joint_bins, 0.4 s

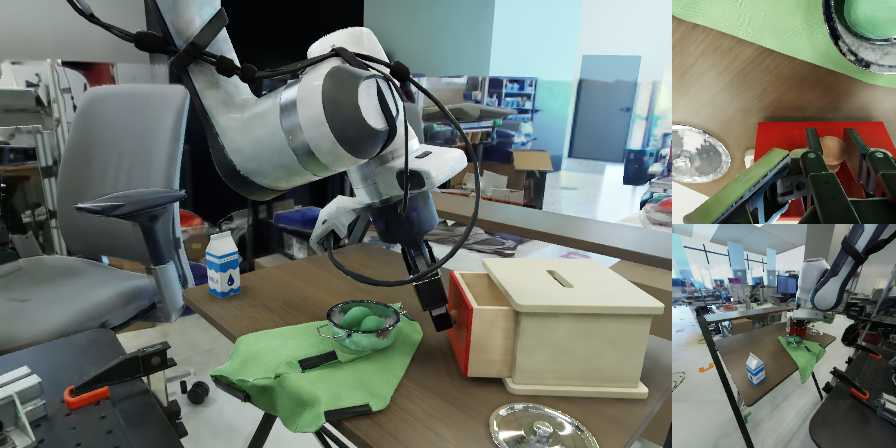R joints 23 39 -21 -117 -17 169 64, 652 8 58, 28 -23 -93, 63 78 0, 24. Camera 254 -325 309, 56 78 -26, 81 -58 0

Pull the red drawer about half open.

128 128 128 128 127 128 129 0
